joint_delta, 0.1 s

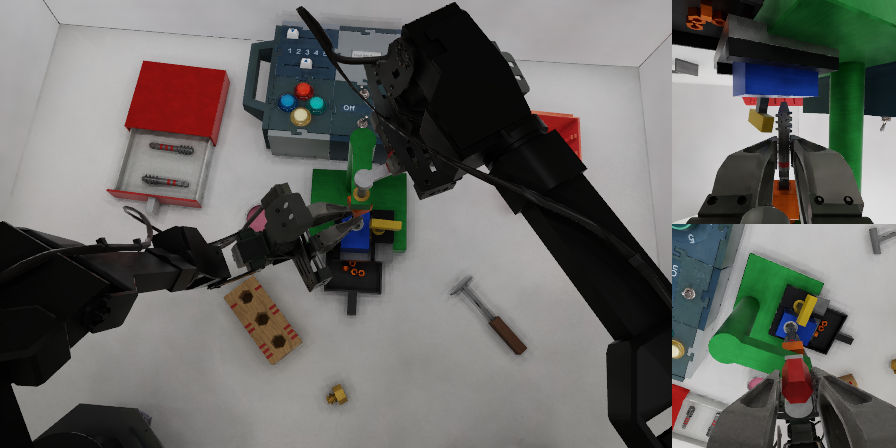R joints 33 22 -19 -1 87 99, 395 -41 267, 0 -1 -100, -91 -42 0, 20. L joints -24 33 42 40 -61 -10, 371 0 103, 48 -83 -29, 86 50 -1, 10. Camera 154 16 774, 29 1 -96, 9 -100 1

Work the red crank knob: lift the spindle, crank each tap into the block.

R500502517500481500480 L500498500502502499490
